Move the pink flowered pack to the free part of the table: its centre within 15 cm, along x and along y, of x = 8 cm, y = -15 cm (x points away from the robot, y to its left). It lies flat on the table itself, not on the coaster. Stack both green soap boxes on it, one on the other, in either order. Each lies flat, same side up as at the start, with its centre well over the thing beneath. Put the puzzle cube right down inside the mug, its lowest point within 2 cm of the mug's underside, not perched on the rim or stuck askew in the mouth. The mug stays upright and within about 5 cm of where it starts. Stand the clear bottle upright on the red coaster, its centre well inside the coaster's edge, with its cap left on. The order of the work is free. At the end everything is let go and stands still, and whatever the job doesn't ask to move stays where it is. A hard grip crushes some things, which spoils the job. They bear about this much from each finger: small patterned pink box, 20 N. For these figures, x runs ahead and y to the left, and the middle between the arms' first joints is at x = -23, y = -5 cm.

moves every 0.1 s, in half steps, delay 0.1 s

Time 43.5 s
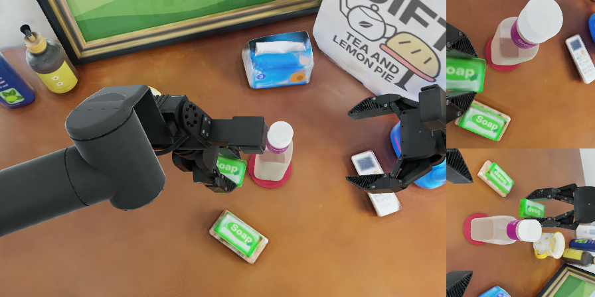C571 R546675309424564509511500599108e634598233 L505691297540591493482501402046e412625256

L533538376498548500490
L524546403498536500490e507522486
L516550431498524500490e509526484
L508546460498512500490
L501540484
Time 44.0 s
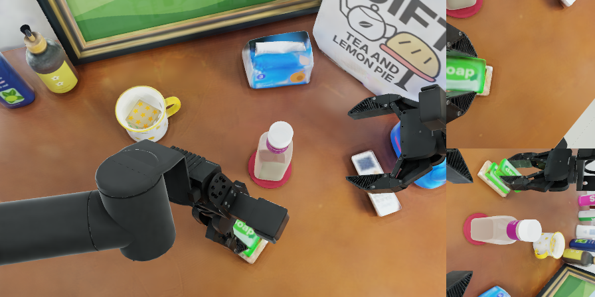C571 R546675309424564509511500599108e634598233 L511701274536591481452500412046e413628254

L498530500
L500522498
L500512498500500502519
L498508496500500500519
L498504498500500500516
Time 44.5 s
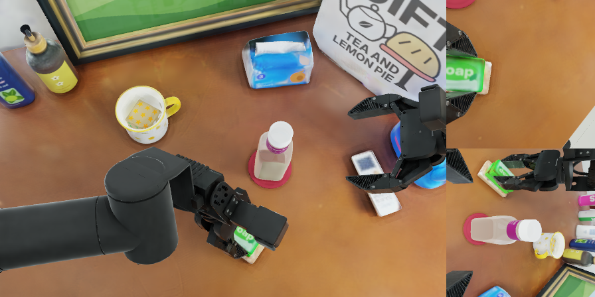C571 R546675309424564509511500599108e634598233 L511706273536591481451500413053e414630253

L498504498498498500507
hold
hold
hold
hold
